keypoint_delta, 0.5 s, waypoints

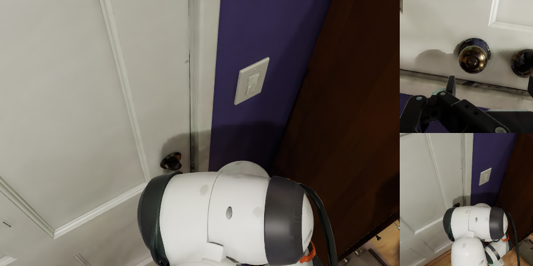R 10 939 345, -57 10 81, -17 -99 0, 88. Camera 780, 1 84 54, 100 -2 0

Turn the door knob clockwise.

R492525503505476516521474503
